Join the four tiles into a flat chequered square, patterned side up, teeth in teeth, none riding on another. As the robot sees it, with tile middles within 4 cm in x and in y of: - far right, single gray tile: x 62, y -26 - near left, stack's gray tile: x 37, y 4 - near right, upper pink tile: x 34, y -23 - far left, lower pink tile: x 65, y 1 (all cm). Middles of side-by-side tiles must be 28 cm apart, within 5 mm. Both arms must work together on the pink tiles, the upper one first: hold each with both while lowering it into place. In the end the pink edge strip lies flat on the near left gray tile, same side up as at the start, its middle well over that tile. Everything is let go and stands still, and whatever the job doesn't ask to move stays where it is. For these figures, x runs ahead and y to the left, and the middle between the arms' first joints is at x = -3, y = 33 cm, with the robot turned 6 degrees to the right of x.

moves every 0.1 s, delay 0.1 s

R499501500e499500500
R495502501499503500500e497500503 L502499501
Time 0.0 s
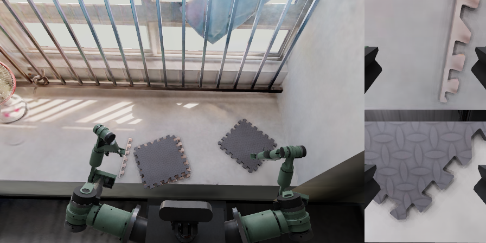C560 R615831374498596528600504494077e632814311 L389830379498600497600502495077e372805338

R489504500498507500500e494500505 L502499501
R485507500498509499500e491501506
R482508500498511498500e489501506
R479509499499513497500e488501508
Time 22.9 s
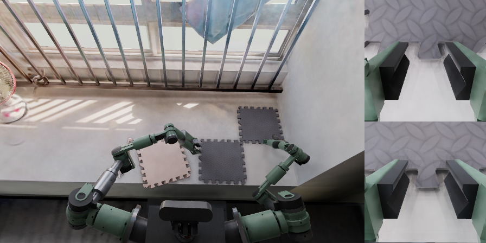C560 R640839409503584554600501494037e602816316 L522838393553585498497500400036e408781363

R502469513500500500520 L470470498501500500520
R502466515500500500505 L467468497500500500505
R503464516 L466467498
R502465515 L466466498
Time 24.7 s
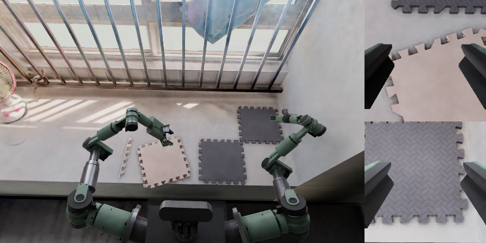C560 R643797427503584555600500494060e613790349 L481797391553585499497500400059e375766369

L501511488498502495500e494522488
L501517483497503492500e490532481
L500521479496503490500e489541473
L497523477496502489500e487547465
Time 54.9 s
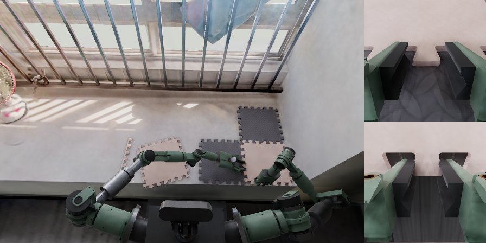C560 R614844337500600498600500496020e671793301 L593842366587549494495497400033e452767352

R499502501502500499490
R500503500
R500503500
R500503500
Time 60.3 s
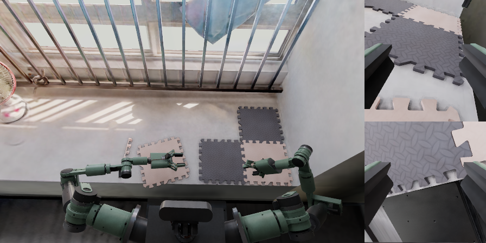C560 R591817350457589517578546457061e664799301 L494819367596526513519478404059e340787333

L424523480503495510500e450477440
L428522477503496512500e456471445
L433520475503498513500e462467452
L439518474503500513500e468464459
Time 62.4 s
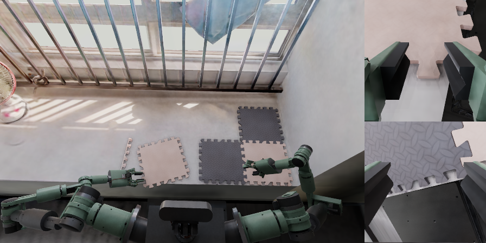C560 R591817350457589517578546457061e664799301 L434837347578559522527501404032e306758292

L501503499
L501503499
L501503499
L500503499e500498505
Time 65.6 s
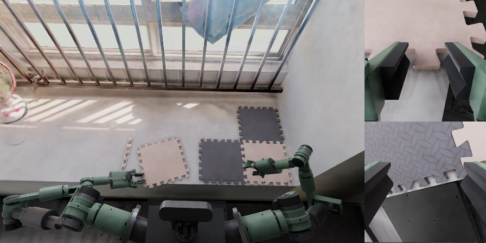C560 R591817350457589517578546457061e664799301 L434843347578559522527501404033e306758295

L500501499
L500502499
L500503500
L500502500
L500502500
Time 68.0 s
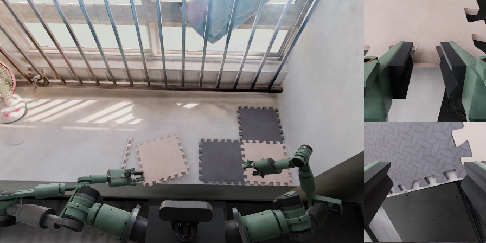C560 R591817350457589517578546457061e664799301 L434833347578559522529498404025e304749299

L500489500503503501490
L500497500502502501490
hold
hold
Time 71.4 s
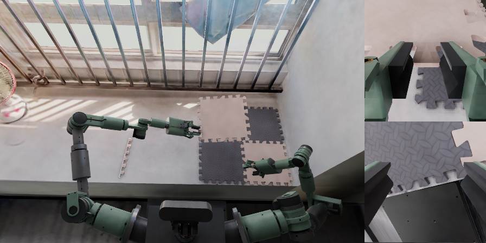C560 R591817350457589517578546457061e664799301 L521789402588547507501513401025e379715377

L501496503e503495500
hold
hold
hold
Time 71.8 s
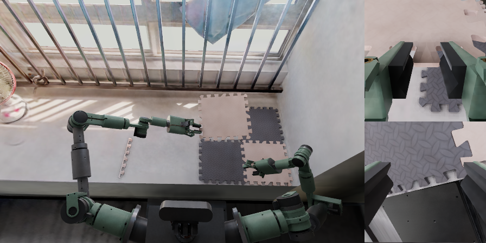C560 R591817350457589517578546457061e664799301 L522787403588547507501514401025e381712377

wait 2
L500506503499499501490e504499501
L499521511496498502490e513502503
L498540520493496502490e523508506
L495557528491494503490e533515507
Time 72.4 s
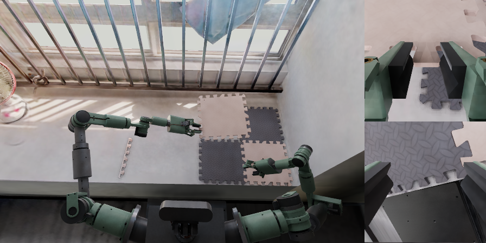C560 R591817350457589517578546457061e664799301 L522793406587549508503510401025e385713377

L491567534489493503490e541520507
L489569537492494503490e547524506
L488564537494496504490e551527503
L491553533496498503490e552530500
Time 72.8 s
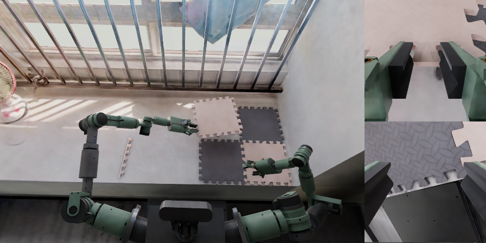C560 R591817350457589517578546457061e664799301 L518820422584554509513497401025e402721379

L497540527500501502490e551531496
L506526517501505501490e548531493
L514513506502508501490e544530490
L520505496502510500490e538527489
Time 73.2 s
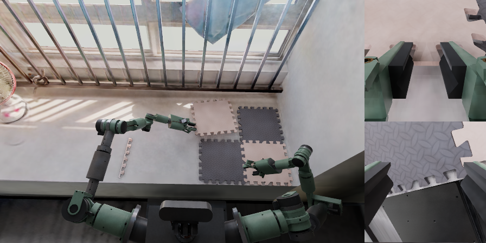C560 R591817350457589517578546457061e664799301 L518835432582557506510496401025e422733377

L523500490502511500490e531524489
L520499486502510500490e522518491
L513499489501506500490e513509494
L505500496e505503498
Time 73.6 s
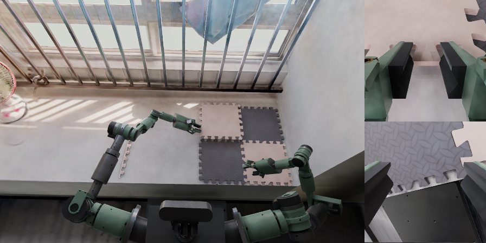C560 R591817350457589517578546457061e664799301 L526835428583556496496499400025e434742372

hold
hold
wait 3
R498500505501500500500e496502503
R492500518503499501500e486508510
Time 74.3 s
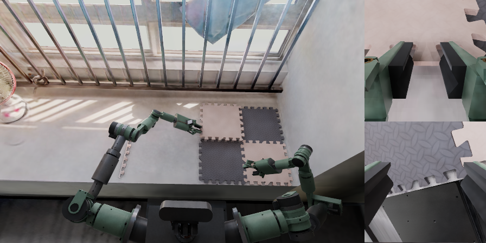C560 R591817351458589518578546457061e663799302 L527835428582556496495499400025e435743372

R483500534505499502500e472514520
R473498547507499502500e457518529
R465496553508497502500e445518536
R457495555508495502500e436514540
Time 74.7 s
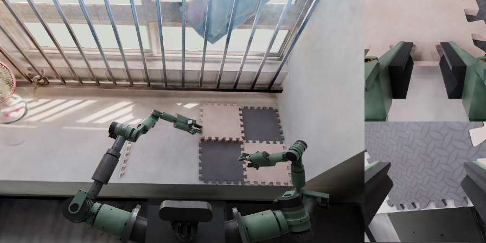C560 R584817366456587524578550463061e650804310 L527835428582556496495499400025e435743372

R450494553507494500500e430509541
R445491547506493498500e426501541
R443489539505492497500e427495537
R445488529504491497500e433490530
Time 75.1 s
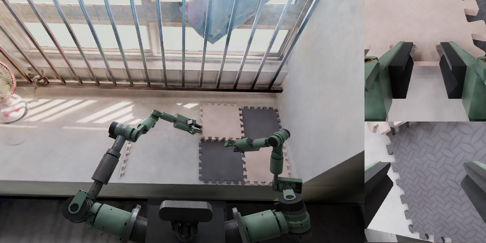C560 R564815388455585528582551476061e623807327 L527835428582556496495499400025e435743372

R451488520504491497500e443488523
R462490513503493497500e457489516
R477493507502496498500e473492509
R491497502e489496504
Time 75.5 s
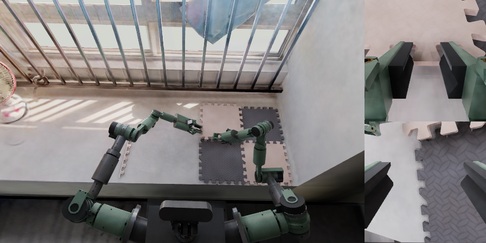C560 R547811396456586527587548487061e603804337 L527835428582556496495499400025e435743372

hold
hold
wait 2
R499501502499500499500e498497503
R497506507497499497500e494494507
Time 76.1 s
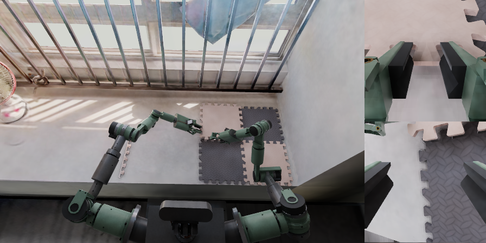C560 R546811397457586527587548488061e600803338 L527835428582556496495499400025e435743372

R495512513495498494500e489489512
R494517517494498491500e484484516
R494520518493497488500e480480518
R495522517492496485500e478477520
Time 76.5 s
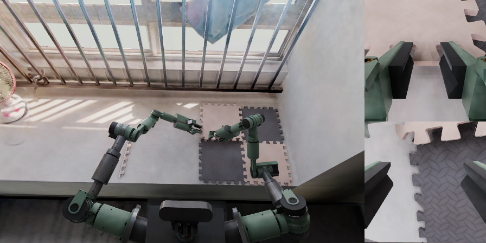C560 R545817402466592518592537487061e596798343 L527835428582556496495499400025e435743372

R499521516492495484500e478474520
R503519513493495484500e478474518
R506516510493496484500e480476515
R508512508494496485500e482477513
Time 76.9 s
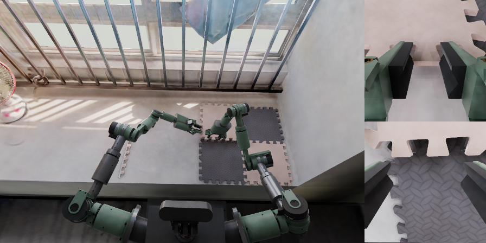C560 R545826408487599504599514490061e587789350 L527835428582556496495499400025e435743372

R508507505496497488500e487482510
R505503503498498493500e492490505
R502500501e497496502
hold
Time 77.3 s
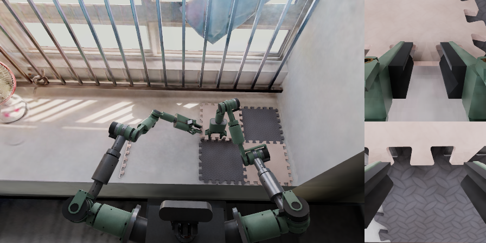C560 R548829410501600498600499494061e583782354 L527835428582556496495499400025e435743372

hold
hold
hold
R499503500500500501474
R498505500500500501474
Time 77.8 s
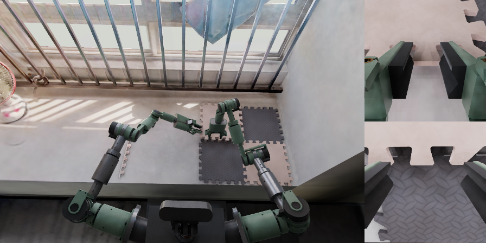C560 R548829410501600498600499494057e582782354 L527835428582556496495499400025e435743372

R498505500500500501482
R498504499
R499504499500500501505
R499504500
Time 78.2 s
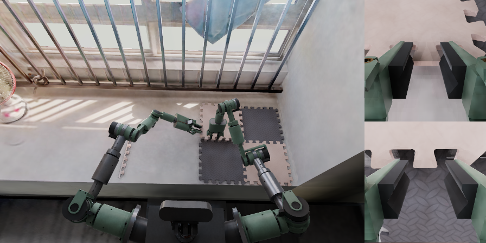C560 R547830410500600499600500494033e583783354 L527835428582556496495499400025e435743372

R499503500
R499503499500500501500
R498503499e495504495
R499503499e493503496
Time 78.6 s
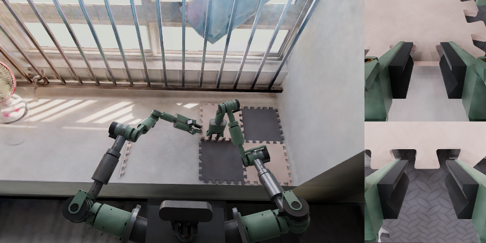C560 R547832410499600499600501494033e583784353 L527835428582556496495499400025e435743372

R499502499
R500502500
R501502500
R501503500
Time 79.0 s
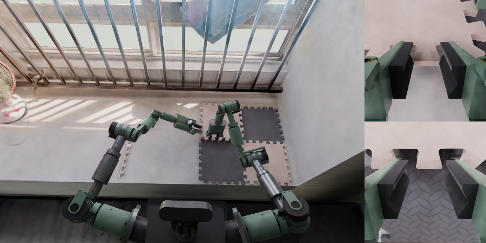C560 R546832410498600499600502494033e581785352 L527835428582556496495499400025e435743372

R500503500
R500503500
R500503499
R500503499
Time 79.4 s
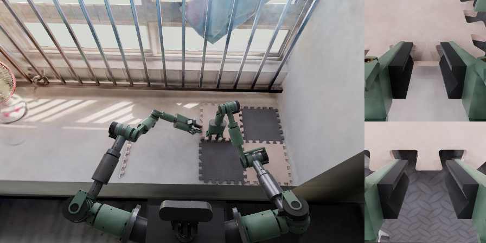C560 R547833410498600499600502494033e581785352 L527835428582556496495499400025e435743372

hold
hold
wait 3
R503502501
R505504502
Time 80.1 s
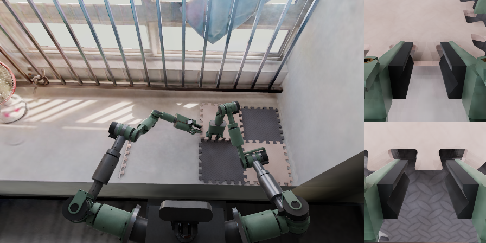C560 R547834410498600499600502494033e581786351 L527835428582556496495499400025e435743372

R503505501
R500506499
R498505498
R498504499500499501500
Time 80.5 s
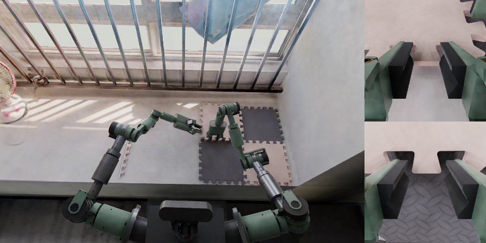C560 R547836410498600499600502494033e582787351 L527835428582556496495499400025e435743372

R498503499
R499502499
R500501500500500500467
R500500500500500500467
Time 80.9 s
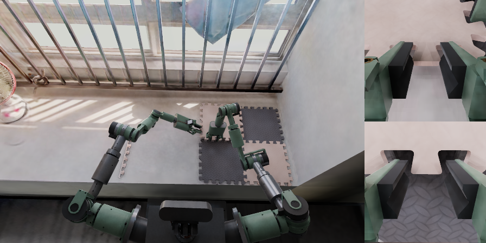C560 R547837409497600499600503495028e582787350 L527835428582556496495499400025e435743372

R500500500500500500478
R500500500500500500480
R500500500500500500480
R500500500500500500480
R500503500 L499503500
R500505501 L499505500
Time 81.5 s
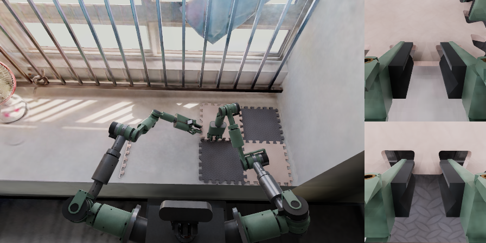C560 R547837410497600499600503495021e582788350 L527835428582556496495499400025e435743372

R500505501500500499490e494501497 L500505500
R499504500e493501497 L500505500500500499490
R499504500 L500504500
R500504500 L499504500
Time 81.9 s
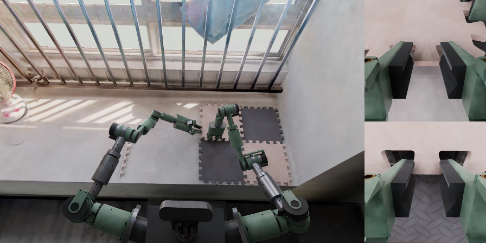C560 R547839410498600499600502495021e581788349 L526837428583556496496499400025e434746372

R500503501500500499490 L499504500501500499490
R499503500 L500503500
L500502501
R500502500 L500502500
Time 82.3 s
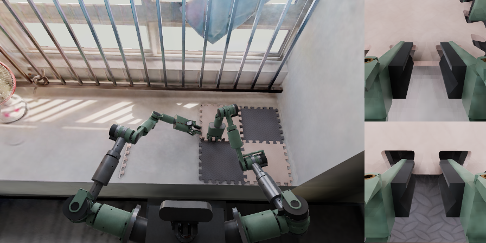C560 R547841410499600499600501496021e580788349 L526838428583555496496500400025e434748371

R500502501 L500503500
R500502501501500499490 L500503500
R499502500 L499503499
R499502500 L499502499
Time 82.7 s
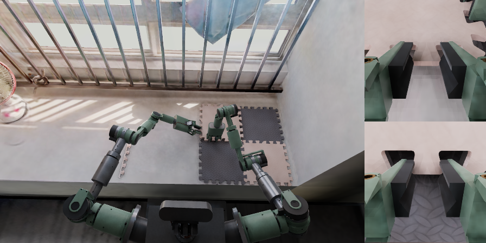C560 R547841410499600500600501495021e580788349 L526839428583555496496500400025e433749371

R500502500 L500502500
R500502500 L500502501500499499490
R500503500 L499503500
R500503500 L500503500
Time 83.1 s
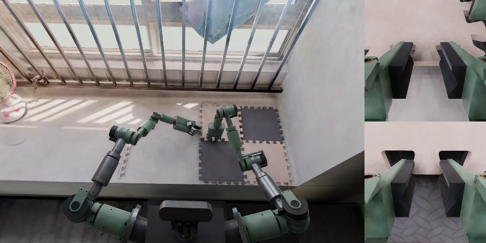C560 R547842410500600500600500496021e580789349 L526840428584555497496500400025e433750371

R499502501 L500502500
L499502500
hold
hold
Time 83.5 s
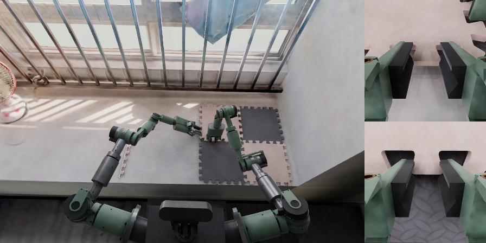C560 R546843410500600500600500496021e580789348 L526841428584554497496500400025e433751371

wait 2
R500501500 L500501500
L500502499
R500502500 L500502500
R500502500 L500502500
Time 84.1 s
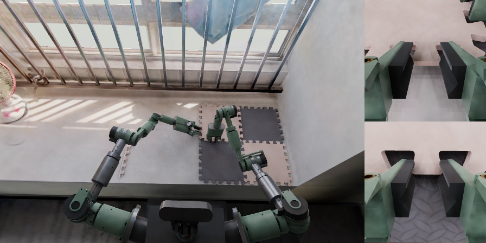C560 R546843410500600500600500496021e580789348 L526841428584554497496500400025e433752371

L500502500
R501502500499500500490 L500502500499500500490e500508498
R501503500 L500503500
L500502500
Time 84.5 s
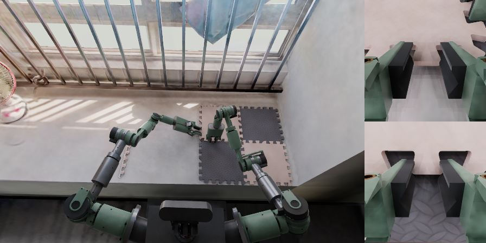C560 R546844410500600500600500496021e580789348 L526842428584554497496500400025e433753370

hold
hold
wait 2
R500500500500500501514
R500500500500500501514
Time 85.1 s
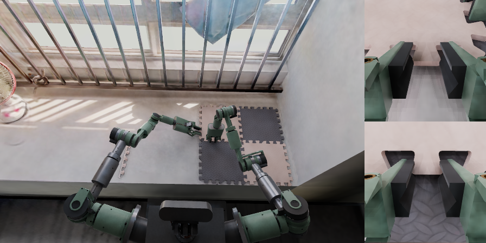C560 R546844410500600499600500496021e580789348 L526842428584554497496499400025e433755370

R500500500499500500514
R500500500500500500506
hold
hold
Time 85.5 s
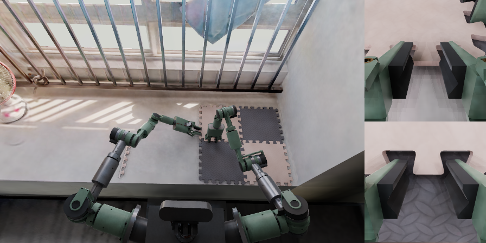C560 R546844411499600500600501496033e580789348 L526842428584554497496499400025e433755370

hold
L500501500
L500502500
L500503499
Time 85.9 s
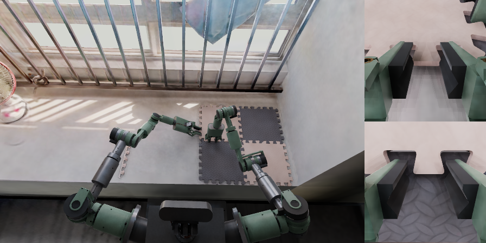C560 R546844411499600500600501496033e580789348 L526842429584554497496499400025e432755370

L500502499
L500502500
L500503500
L499503499
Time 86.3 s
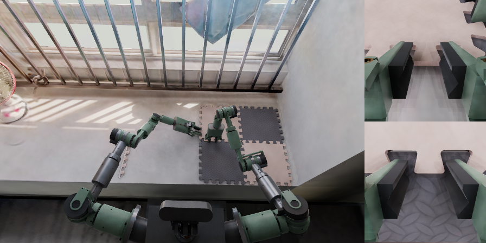C560 R546844411499600500600501496033e580789348 L526843429584554497497499400025e432756370

L500503499
hold
hold
hold
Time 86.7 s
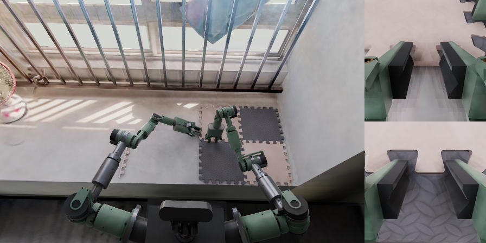C560 R546844411499600500600501496033e580789348 L526844428584554497497500400025e432757369

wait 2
L500500500501500500514
L500500500501500500510
L500500500500500500509
hold
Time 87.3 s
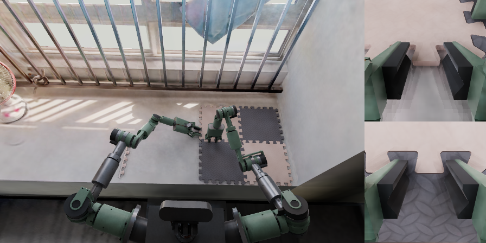C560 R546844411499600500600501496033e580789348 L526844428584554497497500400032e432757369

hold
hold
hold
R500494501 L498494503
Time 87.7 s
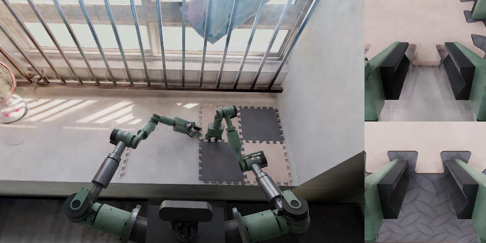C560 R546844411499600500600501496033e580789348 L526844428584554497497500400033e432756370

R501489502 L497489505501499500500
R504484501 L495483503
R507480500502501500500 L493480500
R519476499505501500527 L482473498500500499527
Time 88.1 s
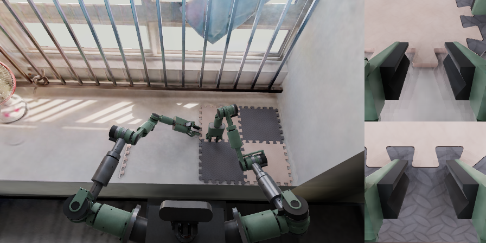C560 R547840410499600499600501495033e581789349 L525840428584554497496500400033e432747372

R531474498507500501527 L471471494500500499527
R538473497507500501520 L465467494500499500520
R540470497508500501505 L463466493500500500505
R541470497508500501500 L462465493
